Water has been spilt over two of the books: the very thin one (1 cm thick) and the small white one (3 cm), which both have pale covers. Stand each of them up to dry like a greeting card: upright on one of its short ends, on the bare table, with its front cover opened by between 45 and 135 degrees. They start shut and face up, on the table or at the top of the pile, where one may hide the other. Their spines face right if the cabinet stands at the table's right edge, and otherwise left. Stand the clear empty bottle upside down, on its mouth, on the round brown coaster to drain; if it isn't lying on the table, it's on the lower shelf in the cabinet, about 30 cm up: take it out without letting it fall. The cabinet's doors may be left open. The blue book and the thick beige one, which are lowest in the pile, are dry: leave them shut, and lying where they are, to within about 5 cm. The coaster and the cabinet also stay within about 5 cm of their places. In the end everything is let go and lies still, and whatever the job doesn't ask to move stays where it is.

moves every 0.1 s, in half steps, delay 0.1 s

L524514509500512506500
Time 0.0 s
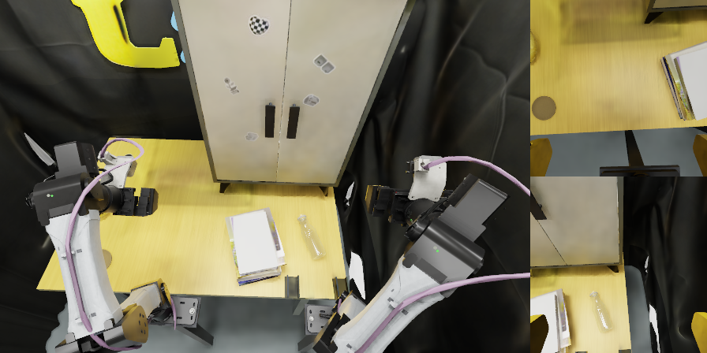C555 R570628332506556583600500493095 L417655339503587549600499496094

L549530520501526514500
L549530520503526514500
L543526526507522516500
L542524532511520520500
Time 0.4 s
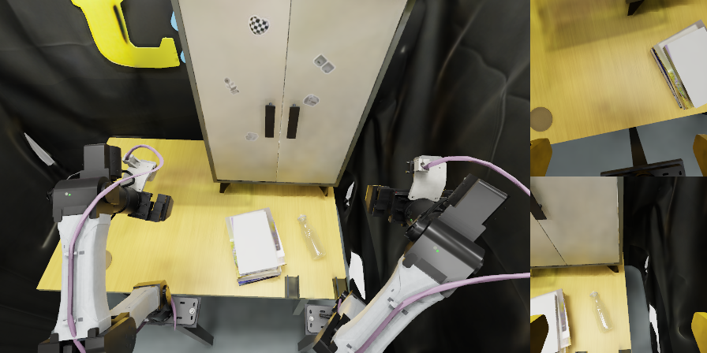C555 R570628332506556583600500493095 L426661340507588546598504479094

L537520530511518518500
L542524534511520518500
L542524538511520518500
L538520534511518516500
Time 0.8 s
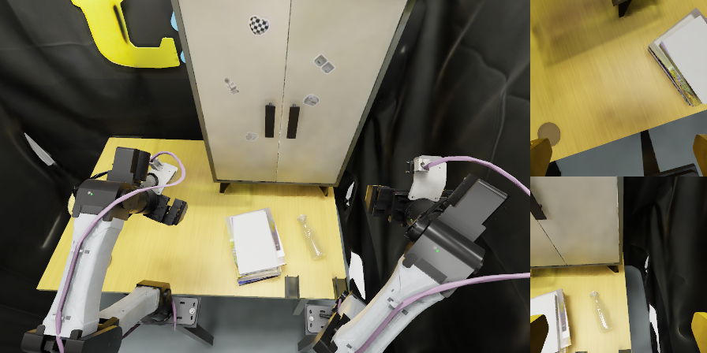C555 R570628332506556583600500493095 L435667343507588546592513462094

L546524536509520516500
L548528540511522518500
L542524534509520516500
L548528536509524516500
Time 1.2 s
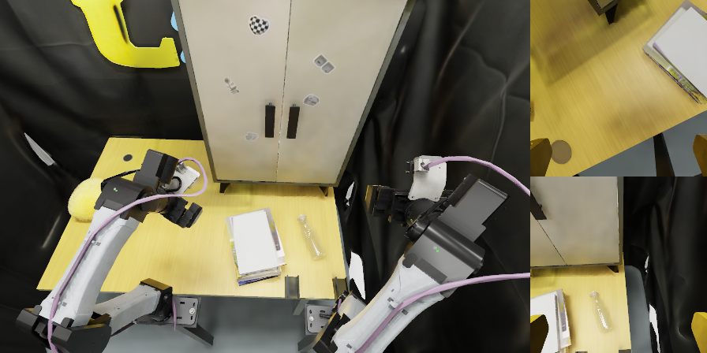C555 R570628332506556583600500493095 L444672346507589546583520448094

L552528540511526518500
L546524536511524516500
L552528536509528518500
L556528539511530518500
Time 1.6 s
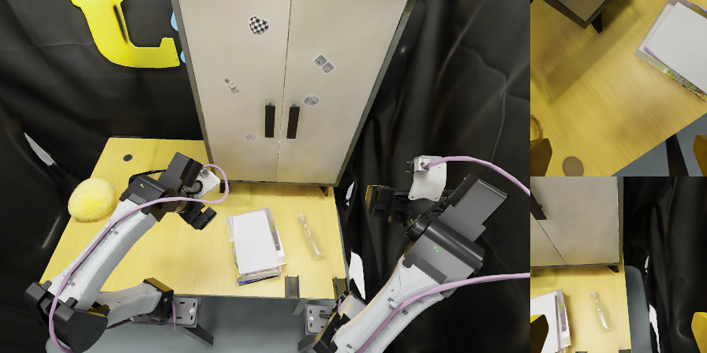C555 R570628332506556583600500493095 L451677350507589546574526438094

L546522534511526516500
L554528534509530518500
L558530537511532518500
L550524534509528516500
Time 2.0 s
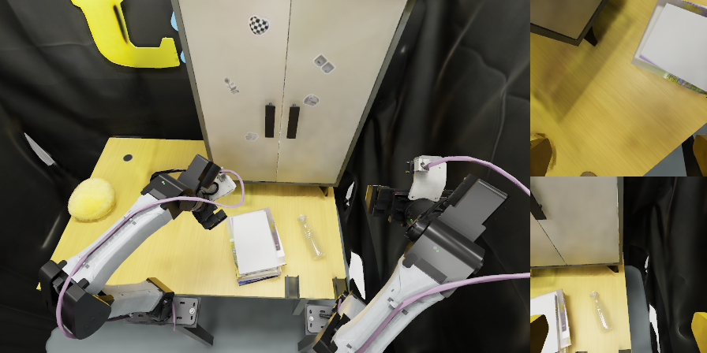C555 R570628332506556583600500493095 L461683354508588547560533427094

L555532531509530518500
L560532533509532518500
L553528530509530516500
L557534527509532518500
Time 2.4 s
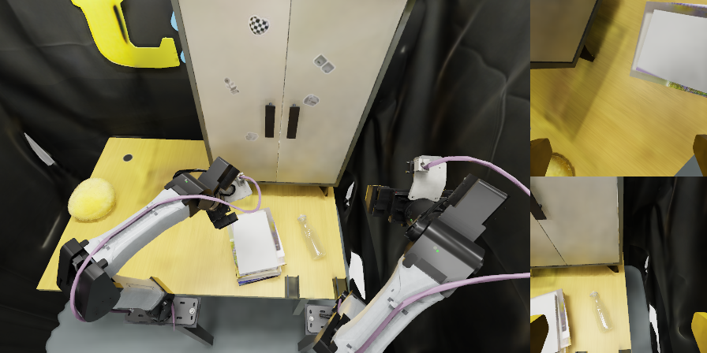C555 R570628332506556583600500493095 L468688357508589546545538419094

L561536527511534518500
L555530524509530516500
L557538521507532516500
L559538523509534518500
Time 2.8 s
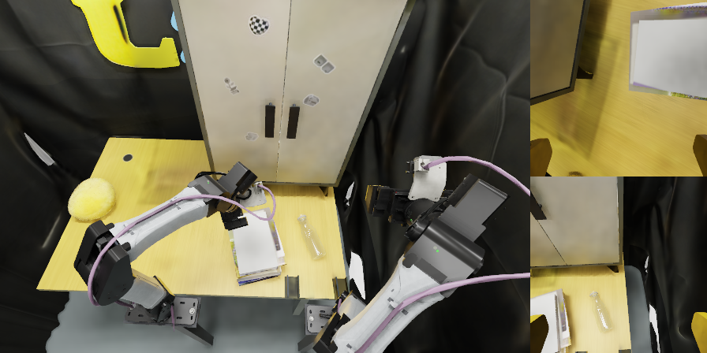C555 R570628332506556583600500493095 L477695359508589545527542413094

L553530522509530514500
L561534517509532516500
L565534519511534516500
L559528517511528512500
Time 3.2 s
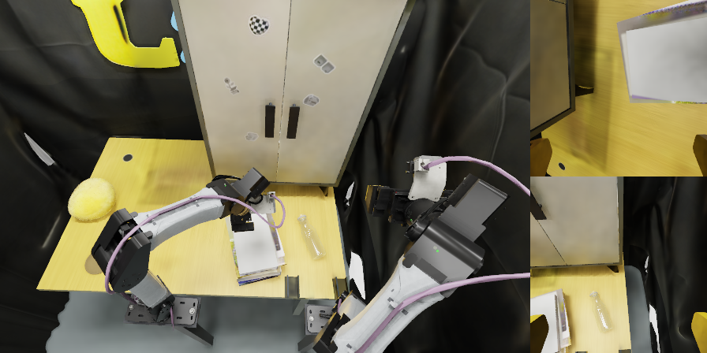C555 R570628332506556583600500493095 L486704360508590544506544410094

L565530517511530512500
L567530519511532512500
L561524517511528512500
L565532513509532512500
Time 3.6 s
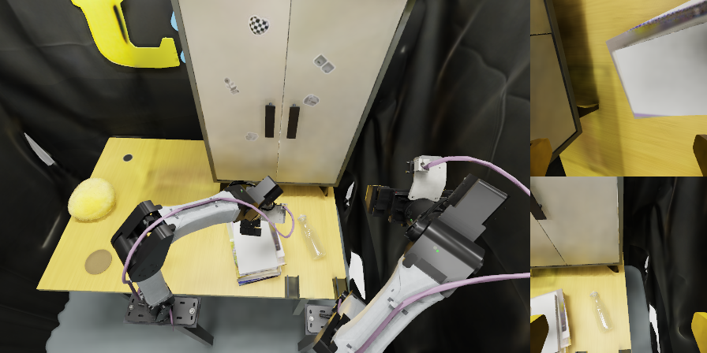C555 R570628332506556583600500493095 L493711360508590543490544411094

L567536511509534514500
L563532513509530512500
L569538511509532514500
L568540509509534514500
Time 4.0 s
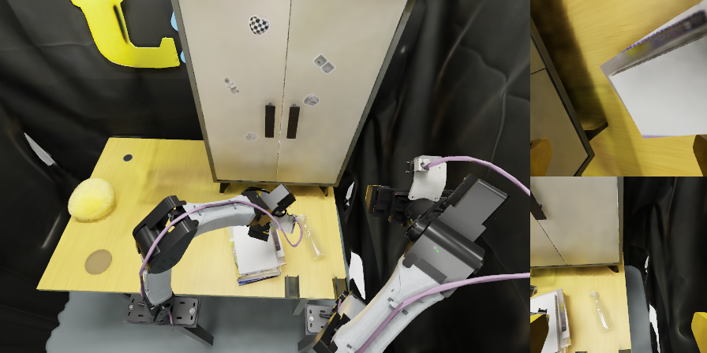C555 R570628332506556583600500493095 L502720360508590543470543415094

L565534511509530512500
L564540507509532514500
L566544507507534516500
L562538507507532514500
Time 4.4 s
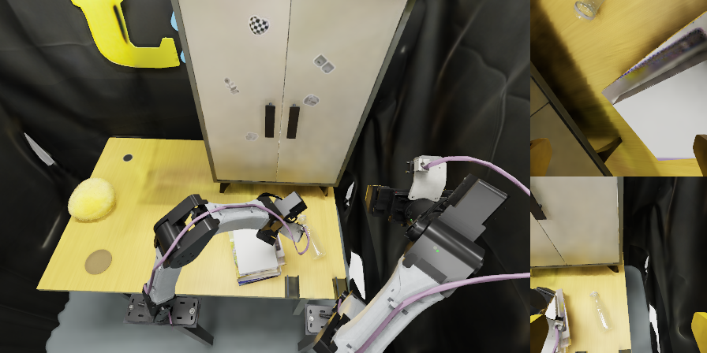C555 R570628332506556583600500493095 L510726360509590542456542421094

L564544505507534514500
L564546505507536516500
L560542505507530514500
L562548503507532516500
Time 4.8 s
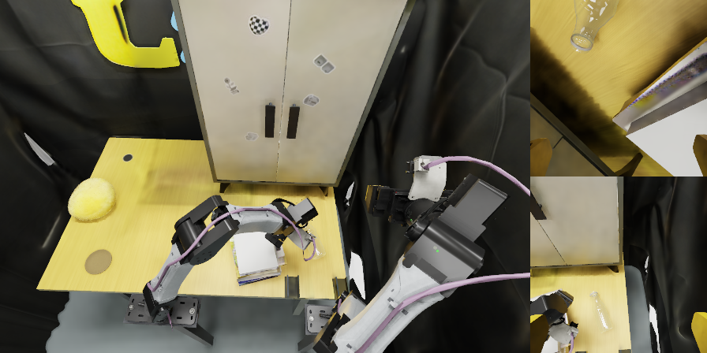C555 R570628332506556583600500493095 L521735360509590542438538432094

L562550501505534518500
L556544503505532516500
L556550499505534518500
L550550498505532520500
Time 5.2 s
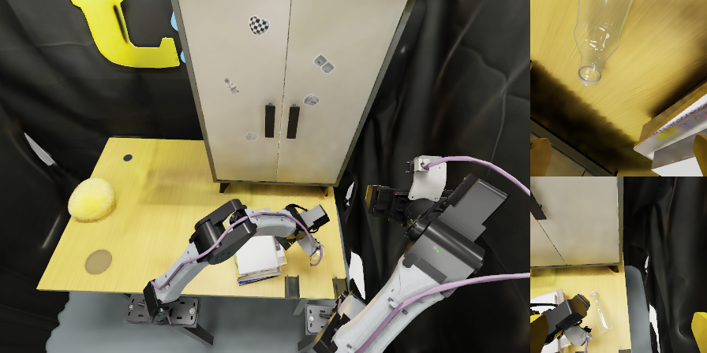C555 R570628332506556583600500493095 L529742360510590542427535442094

L552550498505532520500
L532538497503522516500
L520532495501518516500
L514528497501516516500
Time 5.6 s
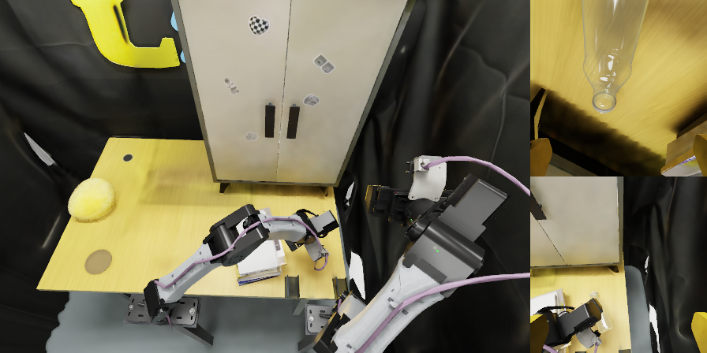C555 R570628332506556583600500493095 L537749359511590542417531454094

L518530499501516514500
L514532493501514514500
L508532492499512514500
L506528492499510514500
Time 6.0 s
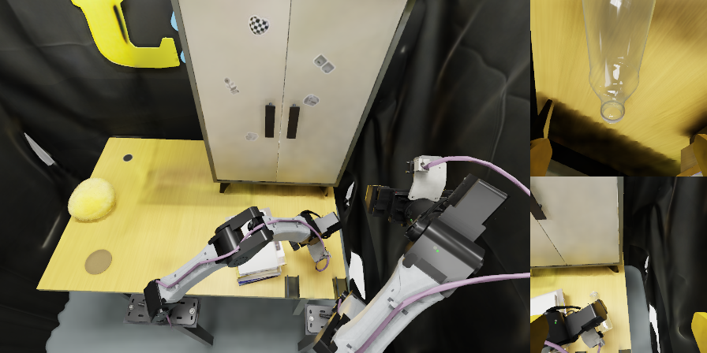C555 R570628332506556583600500493095 L541751360511590542413529460094

L506524496501510512500
L506524496501510512500
L506526494501510512500
L502524494500508510500
